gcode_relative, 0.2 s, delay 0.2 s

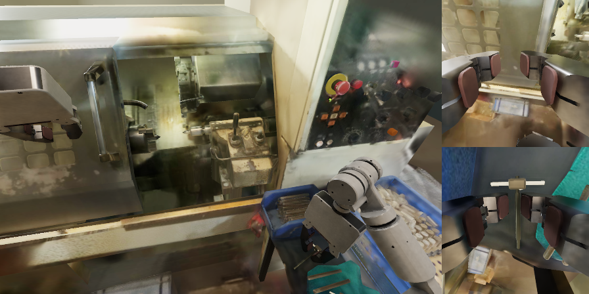R 451 -343 9, 3 2 -100, -87 -49 -4, 28. L 506 409 506, 63 30 -72, 35 -93 -8, 44. Base. Camera 58 1 806, 80 0 -60, 0 -100 0

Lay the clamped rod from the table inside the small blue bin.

T1 G91 G1 X-1.3 Y-0.5 Z0.0 A-0.1 B0.2 C0.0 S27.9
T2 G91 G1 X0.0 Y0.0 Z0.0 A0.0 B0.0 C0.0 S43.3
